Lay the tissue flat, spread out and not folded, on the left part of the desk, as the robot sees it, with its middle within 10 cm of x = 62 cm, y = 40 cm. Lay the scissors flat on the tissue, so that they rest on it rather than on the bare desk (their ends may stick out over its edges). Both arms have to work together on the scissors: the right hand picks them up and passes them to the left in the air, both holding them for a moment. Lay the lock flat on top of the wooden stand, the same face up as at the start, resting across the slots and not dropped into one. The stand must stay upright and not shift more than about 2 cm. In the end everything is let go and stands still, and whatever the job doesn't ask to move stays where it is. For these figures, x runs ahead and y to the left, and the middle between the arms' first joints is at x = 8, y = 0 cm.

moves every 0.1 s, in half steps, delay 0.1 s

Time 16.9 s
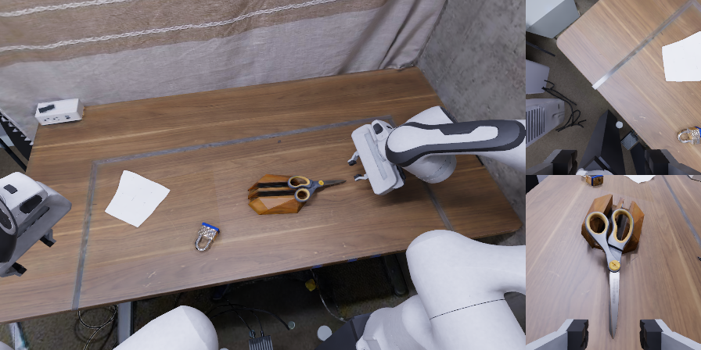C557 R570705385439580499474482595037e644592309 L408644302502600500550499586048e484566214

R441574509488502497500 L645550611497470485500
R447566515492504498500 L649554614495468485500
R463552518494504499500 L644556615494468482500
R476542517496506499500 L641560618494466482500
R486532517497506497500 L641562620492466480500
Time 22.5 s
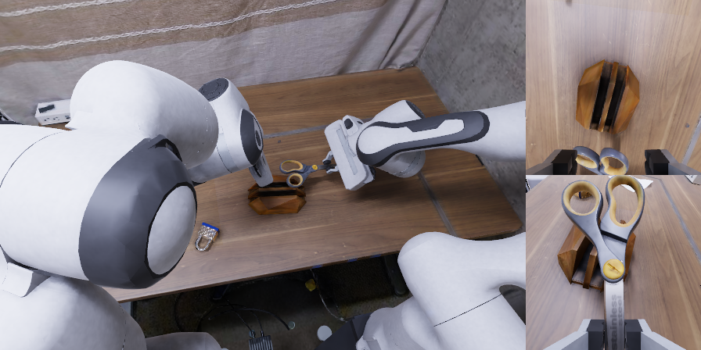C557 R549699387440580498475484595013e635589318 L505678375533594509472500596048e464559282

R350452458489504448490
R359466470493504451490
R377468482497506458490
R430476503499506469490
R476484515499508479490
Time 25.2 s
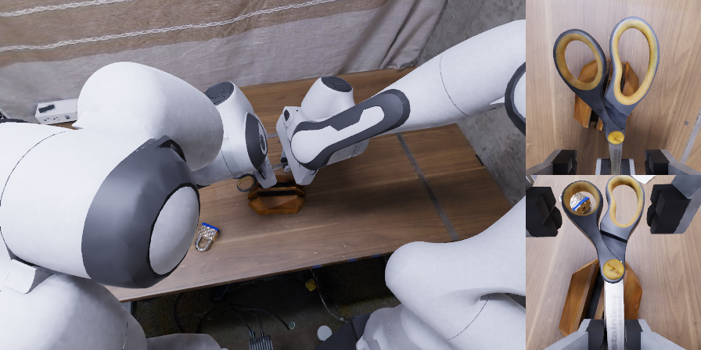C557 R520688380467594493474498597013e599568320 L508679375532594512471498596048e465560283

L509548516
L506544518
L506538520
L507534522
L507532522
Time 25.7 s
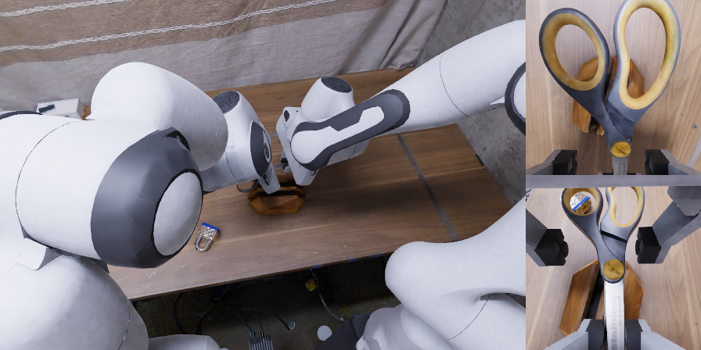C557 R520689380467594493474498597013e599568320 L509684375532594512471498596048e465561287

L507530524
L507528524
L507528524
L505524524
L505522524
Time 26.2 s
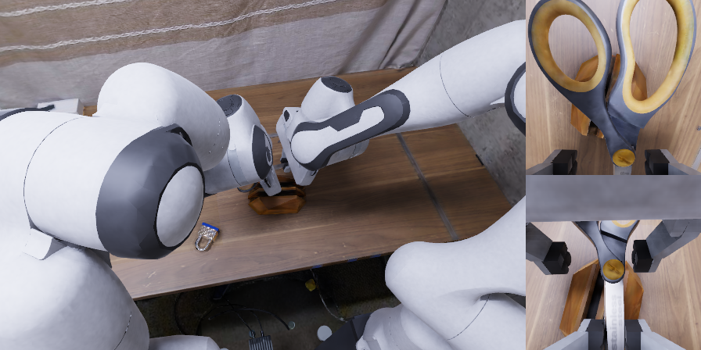C557 R520689380467594493474498597013e599568320 L510687375532594512471498596048e465563289

L503518523
L503516523
L503516523
L503516523
L501516521
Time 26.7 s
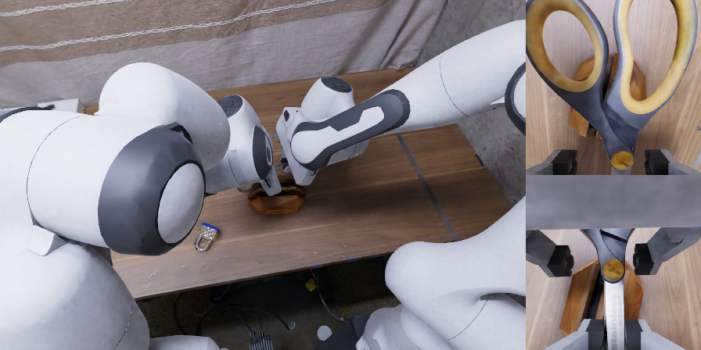C557 R520689380467594493474498597013e599568320 L510687376531594512472498596048e465563290

L503514515
L502508509498502500460
L502502502500502500460
L500496498500500500470
L498492500502500500479
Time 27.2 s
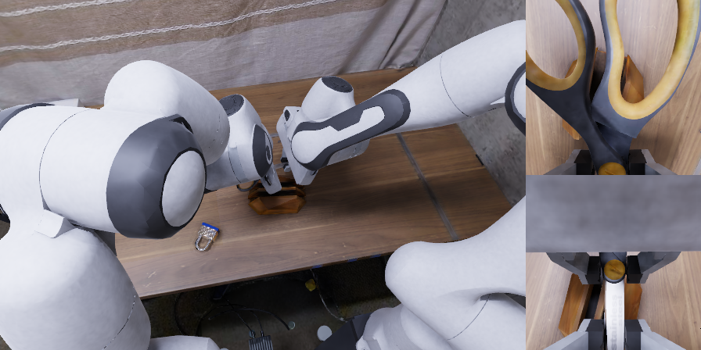C557 R520689380467594493474498597013e599568320 L510690378532594510473499596022e465565294

L498492500502500500479
L498492500502500500479
L498492500
L498492500
L498492498
L498492498
L498492498
L498492498
L498492498
L498492498
L498492498
R498502498500498500536 L498494498
R498502498500498500536 L498494498
R500502498500498500532 L500496498
R503500505500500500510 L502502492
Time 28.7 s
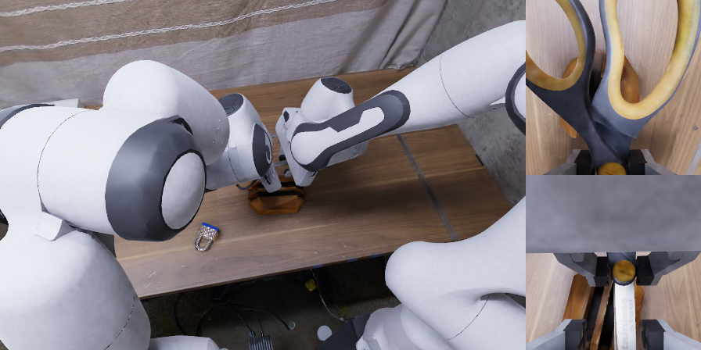C557 R519689379467594493474498596045e599568320 L510688379531594513472496596022e465565293

R504498511 L503510488
R504498511 L501512488
R504498511 L500512490
R504498511 L501508494
R504498509 L502504498
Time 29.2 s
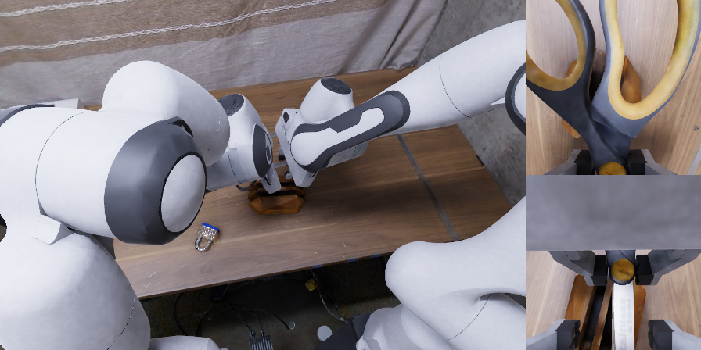C557 R519689379467594493474498596049e600568319 L510689378531594512473497596022e465564293

R510476509
R517452506 L502502502
R496454491503488497529 L473508502
R473464475506476491529 L446512502
R442494456509466486515 L398522499
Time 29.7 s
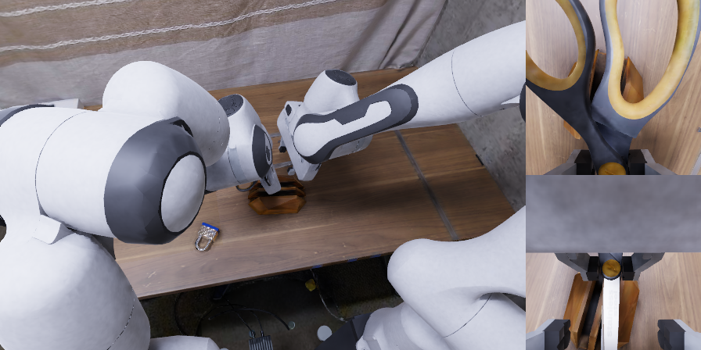C557 R520684380466594492472498596071e600567318 L509689377531594511472498596022e464564293

R422516445512460482500 L361528497
R412530443515456481500 L337532494498502500490
R412536447517456479500 L331534493
R412536453517456481500 L334532491
R411534457517458481500 L335534493
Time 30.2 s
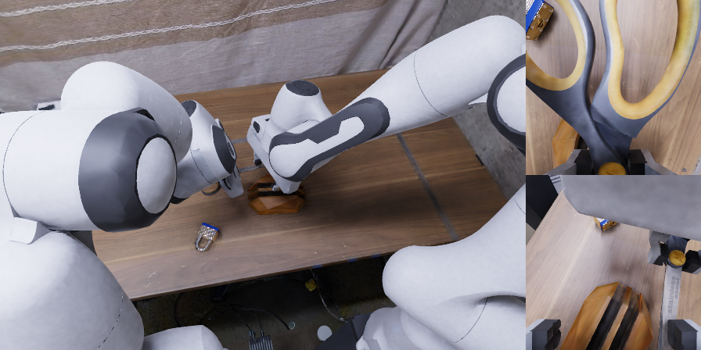C557 R503688368477597489444496583076e588567320 L480695377532594510471499596022e455565293

R411534457516460483500 L337536494
R410536455514462483500 L339538494
R406540454512462484500 L339542496
R404544452511460486500 L340544501499504496490
R400550453509460488500 L339546506
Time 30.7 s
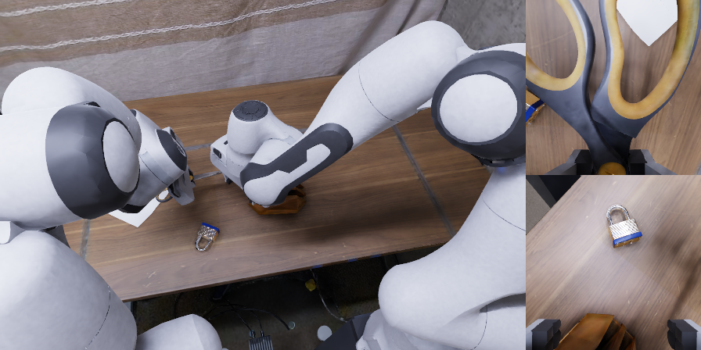C557 R487693359490599495422495563076e573569323 L448699373531594510471499596022e445566292

R398554452507460487500 L335548512
R402556453507464487500 L349546515
R403556456507464487500 L363546514500506500490
R430546472504478493500 L411536515500506500490
R456534488503490497500 L449528515500508502490
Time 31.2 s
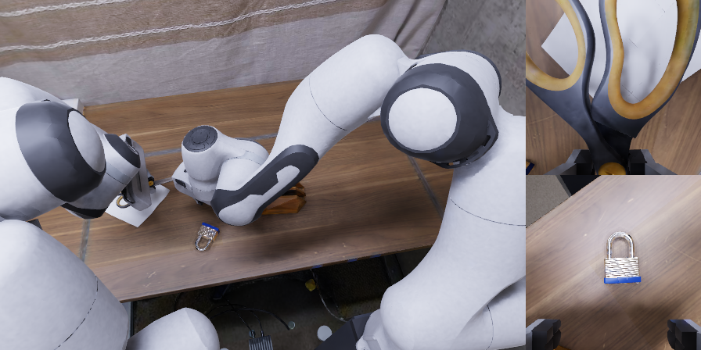C557 R470699349500600499408500540076e562575326 L422704373533594511469500595022e436570294

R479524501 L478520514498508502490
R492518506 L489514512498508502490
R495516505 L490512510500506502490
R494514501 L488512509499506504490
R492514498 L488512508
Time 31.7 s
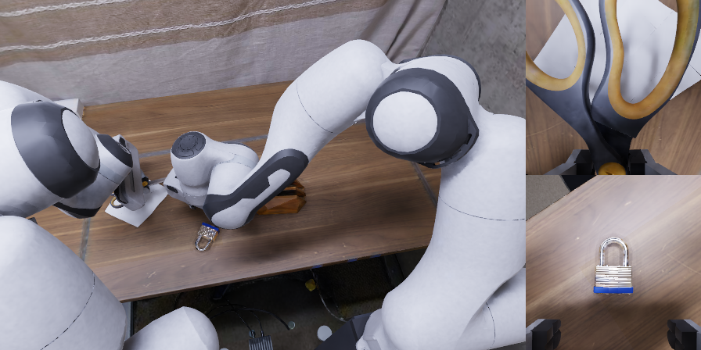C557 R469701350500600501408500539076e558578328 L421705374534594510471500596022e433572296

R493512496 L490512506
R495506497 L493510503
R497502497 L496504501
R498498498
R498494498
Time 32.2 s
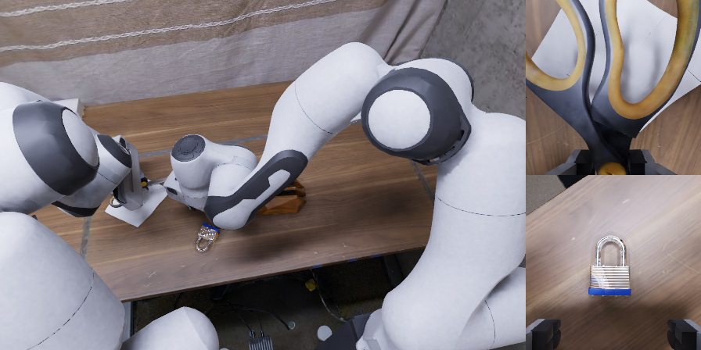C557 R468703350500600500408500540076e558579330 L419707374533594509473500596022e432573297

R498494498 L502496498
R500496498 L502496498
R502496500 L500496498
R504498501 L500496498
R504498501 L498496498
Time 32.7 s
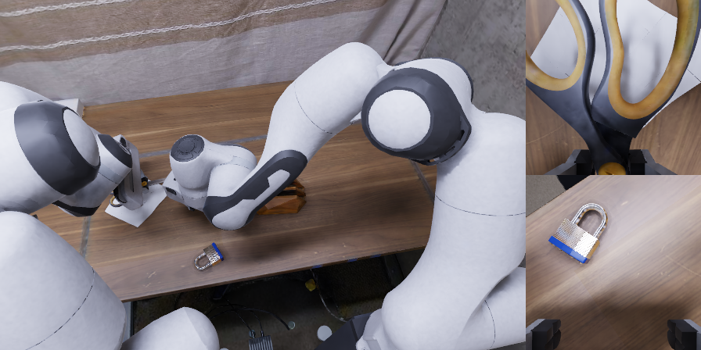C557 R467702349500600500408500540076e558579330 L419707375533594509473500596022e432573297

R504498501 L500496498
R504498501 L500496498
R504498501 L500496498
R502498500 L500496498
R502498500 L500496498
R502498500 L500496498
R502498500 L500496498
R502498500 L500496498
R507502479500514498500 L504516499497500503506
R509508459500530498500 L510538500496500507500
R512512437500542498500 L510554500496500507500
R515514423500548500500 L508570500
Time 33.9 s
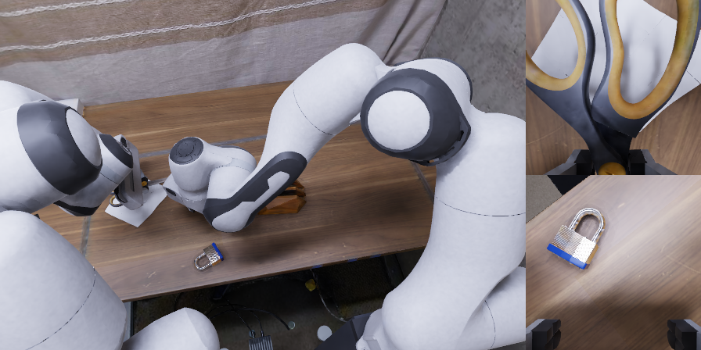C557 R468704346501600499414501550076e557579329 L420708375530595509472500596022e433574298

R518514420502552502500 L504572499
R522512423502554502500 L500570500
R523512425502554502500 L495558503
R523512425502554502500 L494548507
R518518449500538502500 L495538511
